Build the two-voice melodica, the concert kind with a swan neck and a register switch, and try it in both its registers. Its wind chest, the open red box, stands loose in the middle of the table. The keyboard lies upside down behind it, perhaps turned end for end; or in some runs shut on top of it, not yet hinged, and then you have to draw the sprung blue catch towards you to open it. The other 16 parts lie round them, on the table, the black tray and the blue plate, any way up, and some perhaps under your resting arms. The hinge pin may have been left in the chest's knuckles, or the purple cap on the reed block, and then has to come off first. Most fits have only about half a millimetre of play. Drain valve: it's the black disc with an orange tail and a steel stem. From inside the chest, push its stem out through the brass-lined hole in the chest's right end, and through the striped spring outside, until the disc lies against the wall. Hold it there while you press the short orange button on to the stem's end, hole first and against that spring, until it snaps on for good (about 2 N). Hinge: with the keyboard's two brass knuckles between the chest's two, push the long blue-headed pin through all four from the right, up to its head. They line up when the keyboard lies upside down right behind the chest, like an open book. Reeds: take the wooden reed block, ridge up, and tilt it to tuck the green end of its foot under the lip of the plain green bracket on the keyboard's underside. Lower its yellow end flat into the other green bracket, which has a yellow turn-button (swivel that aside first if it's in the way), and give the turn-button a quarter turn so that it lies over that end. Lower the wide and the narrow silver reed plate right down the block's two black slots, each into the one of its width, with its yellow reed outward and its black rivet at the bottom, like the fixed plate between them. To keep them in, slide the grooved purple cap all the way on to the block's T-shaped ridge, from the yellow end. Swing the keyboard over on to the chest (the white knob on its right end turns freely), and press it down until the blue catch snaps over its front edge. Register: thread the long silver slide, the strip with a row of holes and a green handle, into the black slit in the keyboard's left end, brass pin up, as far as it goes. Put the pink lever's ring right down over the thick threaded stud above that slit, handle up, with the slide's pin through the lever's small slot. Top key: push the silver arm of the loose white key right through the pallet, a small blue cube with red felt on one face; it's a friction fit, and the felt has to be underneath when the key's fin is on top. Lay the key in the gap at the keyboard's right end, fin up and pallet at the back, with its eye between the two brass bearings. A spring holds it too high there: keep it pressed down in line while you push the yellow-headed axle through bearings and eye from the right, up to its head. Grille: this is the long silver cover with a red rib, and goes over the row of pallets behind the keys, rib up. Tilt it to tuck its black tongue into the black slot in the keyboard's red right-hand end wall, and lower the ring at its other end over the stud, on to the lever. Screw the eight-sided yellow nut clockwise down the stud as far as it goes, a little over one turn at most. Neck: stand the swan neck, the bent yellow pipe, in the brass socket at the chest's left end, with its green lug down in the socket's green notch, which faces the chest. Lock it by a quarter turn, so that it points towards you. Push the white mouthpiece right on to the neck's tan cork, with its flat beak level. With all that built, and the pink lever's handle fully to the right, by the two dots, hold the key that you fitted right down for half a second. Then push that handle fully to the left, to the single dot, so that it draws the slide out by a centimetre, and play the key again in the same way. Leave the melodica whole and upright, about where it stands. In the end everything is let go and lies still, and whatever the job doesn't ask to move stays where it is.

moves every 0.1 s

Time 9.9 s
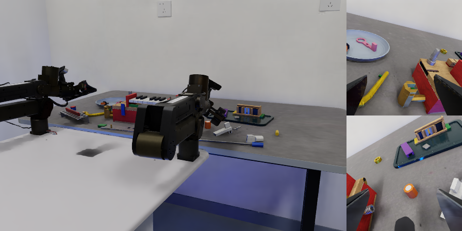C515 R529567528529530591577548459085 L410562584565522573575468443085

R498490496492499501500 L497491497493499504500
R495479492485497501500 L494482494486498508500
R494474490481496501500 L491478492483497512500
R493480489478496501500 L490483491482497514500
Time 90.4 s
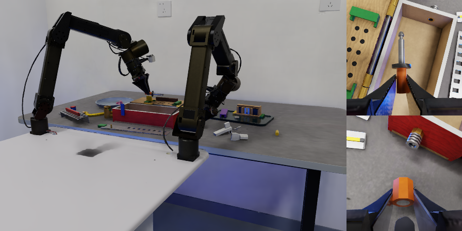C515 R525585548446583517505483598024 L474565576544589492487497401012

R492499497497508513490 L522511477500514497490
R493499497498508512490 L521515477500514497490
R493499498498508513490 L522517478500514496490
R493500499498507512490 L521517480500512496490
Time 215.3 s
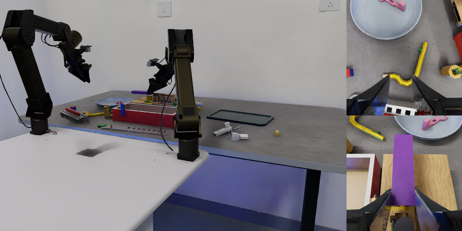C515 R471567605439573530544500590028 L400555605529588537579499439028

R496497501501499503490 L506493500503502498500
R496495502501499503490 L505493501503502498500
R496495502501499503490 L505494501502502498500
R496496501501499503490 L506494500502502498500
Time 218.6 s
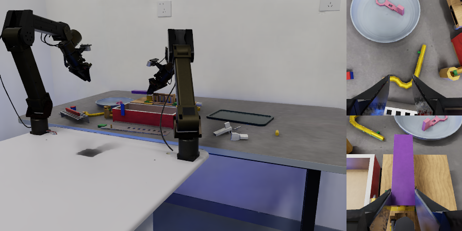C515 R471567605439573531544500590028 L401553605531587538579499438028

R496497501500499503490 L502498500
R496497501501499503490 L502498500
R496498500500499503490 L501498500
R496497501501499503490 L501498500
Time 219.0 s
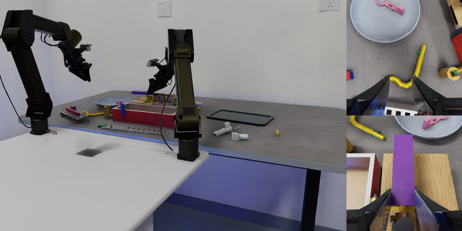C515 R471567605439573530544500590028 L401553605531587538579499438028

R496496501501499503490 L501498500
R496496501501499503490 L502498500
R496495502501499503490 L502498500
R496495502501499503490 L501498500
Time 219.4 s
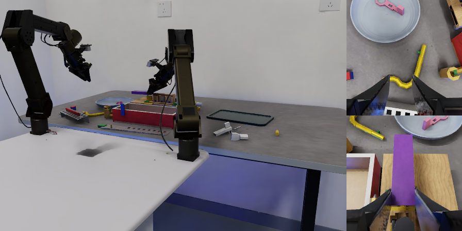C515 R471567605439573531544500590028 L401553605531587538579499438028

R496496501501499503490 L501498500
R496497500500499503490 L502498500
R496497501501499503490 L502498500
R496496501501499503490 L501498500
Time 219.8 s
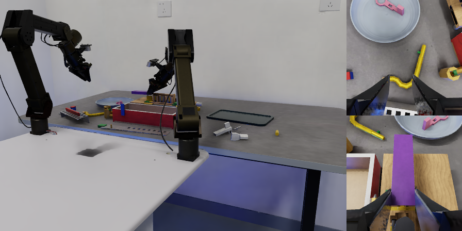C515 R471567605439573530544500590028 L401553605531587538579499438028

R496496501501499503490 L501498500
R496495502501499503490 L501498500
R496495502501499503490 L501498500
R496496501501499503490 L502498500
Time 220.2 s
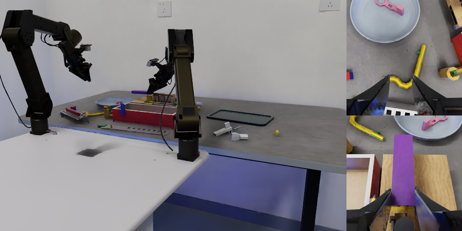C515 R471567605439573531544500590028 L401553605531587538579499438028

R496497500500499503490 L501498500
R496497501501499503490
R496496501501499503490
R496496501501499503490
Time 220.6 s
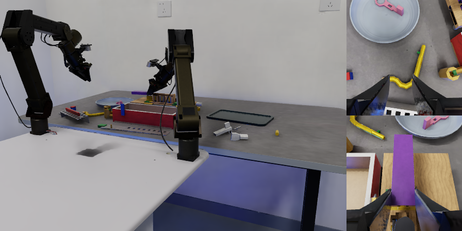C515 R471567605439573530544500590028 L402553605531587538578499438028

R496495502501499503490
R496495502501499503490
R496496501501499503490
R496497500501499503490
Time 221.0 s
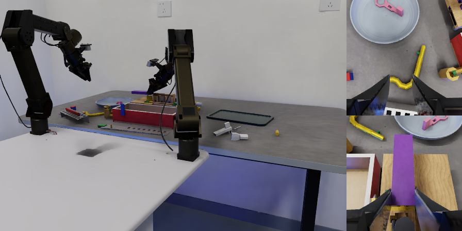C515 R471567605439573530544500590028 L402553605531587538578499438028

R496497501501499503490
R496494502501499503490
R496493502502499503490
R496495501501499503490
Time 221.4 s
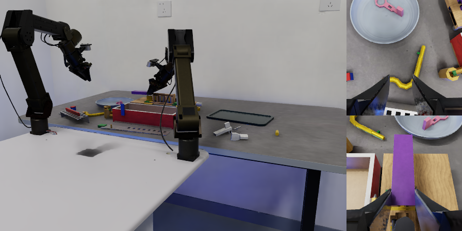C515 R471567605439573530544500590028 L402553605531587538578499438028

R496496501501499503490
R496495502501499503490
R496495502501499503490
R496496501501499503490
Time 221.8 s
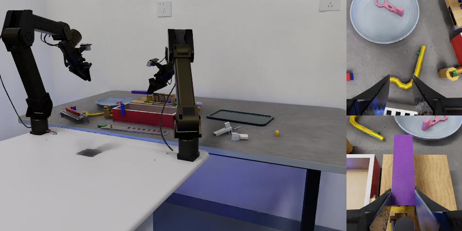C515 R471567605439573531544500590028 L402553605531587538578499438028

R496497500500499503490
R496497501501499503490
R496496501501499503490
R496496502501499503490
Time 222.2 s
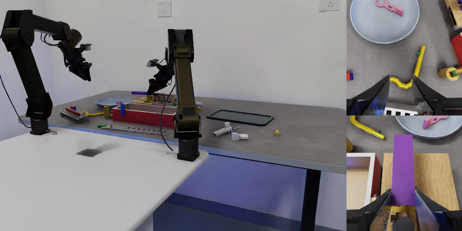C515 R471567605439573530544500590028 L402553605531587538578499438028

R496495502501499503490
R496496501501499503490
R496497500500499503490
R496496501501499503490
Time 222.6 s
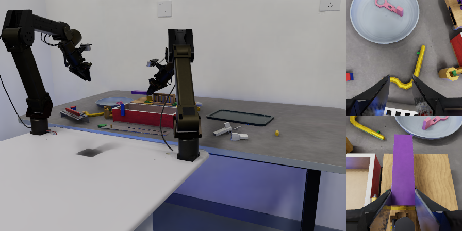C515 R471567605439573530544500590028 L402553605531587538578499438028

R496496501501499503490
R496497501501499503490
R496495502501499504490 L514504498503502499500
R496495502501499504490 L527507496505504497500
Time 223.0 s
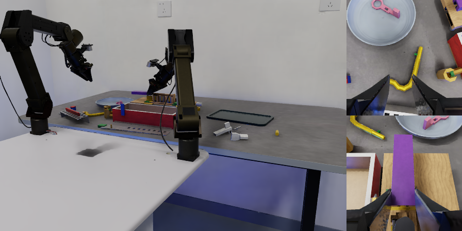C515 R471567605438573530544500590028 L405554604534586539576500435028

R496495502502499504490 L534508496507505496500
R497496502501499504490 L535508498508504495500
R497494502501499504490 L533507499509504495500
R497494502501499504490 L533507500508504494500
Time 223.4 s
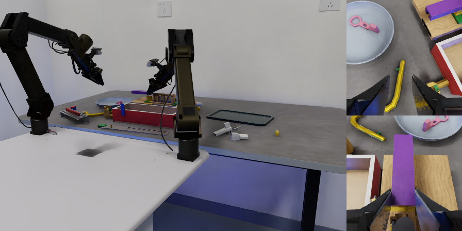C515 R471567605438572531544500590028 L419557602542580543570501428028

R497497500501499503490 L535506500508504493500
R497497500501499503490 L535507499508504493500
R497495502501499504490 L535507499508504492500
R497493503502499504490 L535506499507504491500
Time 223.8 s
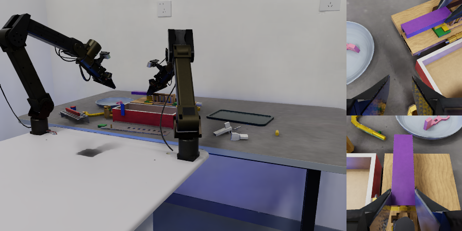C515 R471567605437572530544501590028 L433561600553572545563502423028

R497494502502499504490 L534505499507504491500
R497495501501499503490 L535505499506504491500
R497493502502499504490 L536506499506504491500
R497494502502499504490 L533505499506504491500
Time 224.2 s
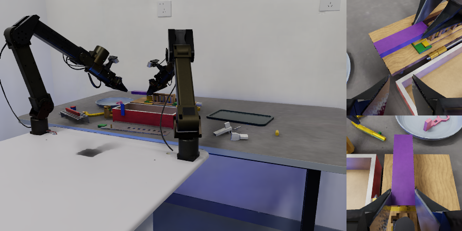C515 R471568604437572530544501590028 L447564598564563544557500418028

R498495502501499504490 L521502501504502494500
R498493502502499503490 L517500502503501494500
R497494501501498503490 L517502500503501494500
R497495501501498503490 L516503500502502495500
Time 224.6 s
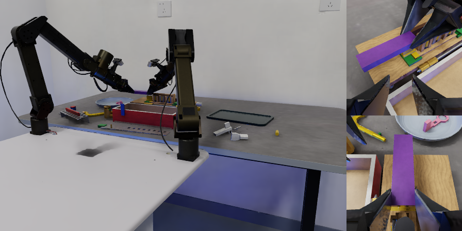C515 R471567605437571530544500590028 L454565597570557544553500415028

R497496501501499503490 L513502500502501496500
R497498500501499503490 L511502500501501496500
R497497501501499503490 L509501501501500497500
R497494502502499504490 L507502500501501497500
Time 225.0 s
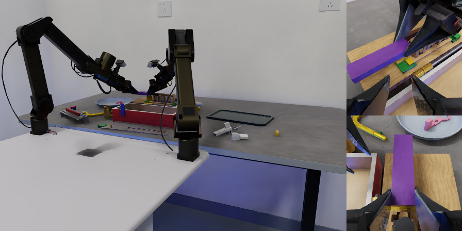C515 R471568604436571530543501590028 L458566597573554543551499414028

R497494503502499504490 L507502500
R497494502502499503490 L507502500501501497500
R497494502502499503490 L507502500
R497494502501499503490 L504501500
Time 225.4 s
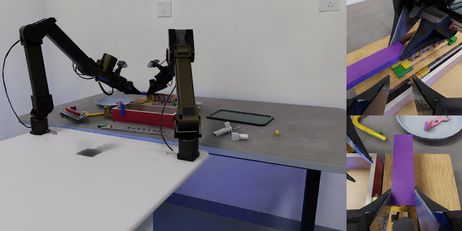C515 R471568604436571530543501590028 L461567596575551542549499413028

R497493502501499503490
R497495502501499503490
R497497500501499503490 L499501502
R497498501501499503490 L500501502
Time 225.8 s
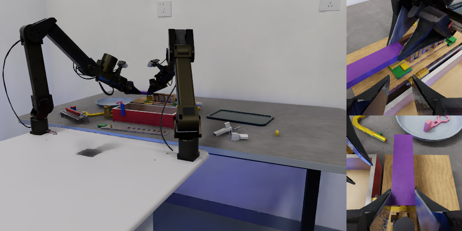C515 R471567604436571530543501590028 L461566596575551542549499413028

R497496502501499503490
R497494502502499503490 L499501501
R497495501501499503490
R497496501501499503490
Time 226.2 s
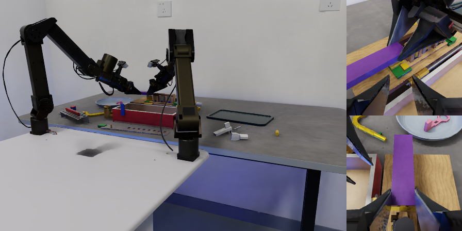C515 R471567604436571530543501590028 L461566596575551542549498413028

R497495502501499503490
R497495502501499503490
R497495501501499503490
R497497501501499503490
